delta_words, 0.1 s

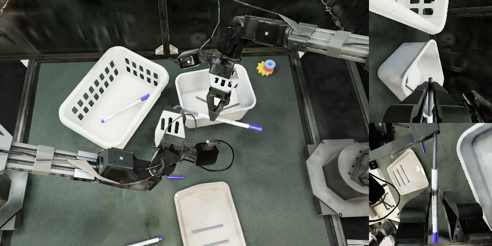R 74 642 297, -25 82 -52, 24 58 78, 8. L -8 646 312, 29 48 83, 12 -88 47, 4. Camera 796, 1 92 40, 100 -1 0

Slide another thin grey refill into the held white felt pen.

R right 1 down 1 tipaway 0 close 8 L right 23 near 7 tipaway 0 close 4
